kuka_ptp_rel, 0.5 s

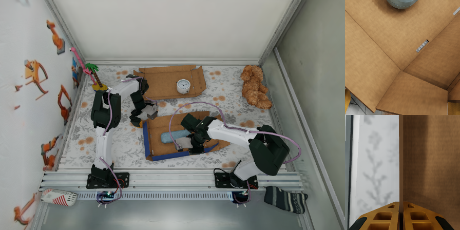R joints 51 85 48 -48 -14 -49, 132 -94 49, -13 22 -97, 98 16 -10, 2. L joints -21 129 100 -83 22 106, 304 138 40, -46 -26 -85, -80 55 26, 93. Camera -179 -1 946, 50 0 -87, 0 -100 0

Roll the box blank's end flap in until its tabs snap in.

R: PTP_REL {A1 0.00, A2 0.00, A3 0.00, A4 0.01, A5 0.01, A6 0.05}
R: GRIP(0.0)
L: PTP_REL {A1 0.10, A2 0.34, A3 0.40, A4 -0.37, A5 0.11, A6 0.40}
L: GRIP(92.4)
